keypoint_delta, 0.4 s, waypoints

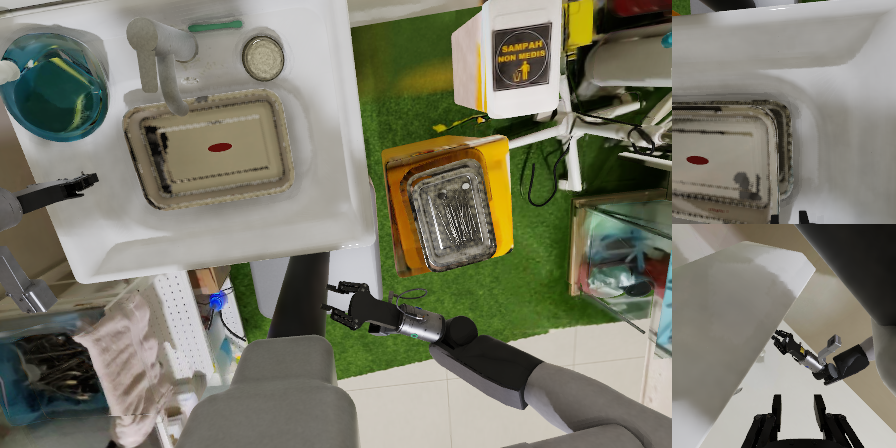R -15 658 -380, -95 0 31, -22 -70 -67, 31. L -426 637 -146, 17 98 4, -97 18 -14, 19. Camera 747, -1 94 -33, 100 1 0

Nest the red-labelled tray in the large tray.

done
